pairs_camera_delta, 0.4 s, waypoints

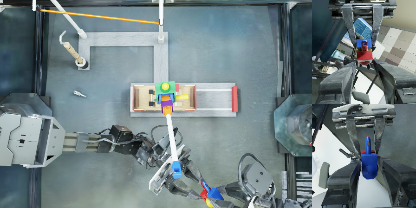R 142 216 586, -66 -2 75, 65 -52 56, 26. L 112 218 621, 77 44 -46, -63 52 -58, 25. Camera 857, -2 -8 -100

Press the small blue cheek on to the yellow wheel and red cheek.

R: position x=-4 y=+2 z=+8 rotation rx=+0.1 ry=+0.2 rz=+0.2 grip=-26 | L: position x=+0 y=-1 z=+0 rotation rx=+0.1 ry=+0.0 rz=-0.2 grip=-25
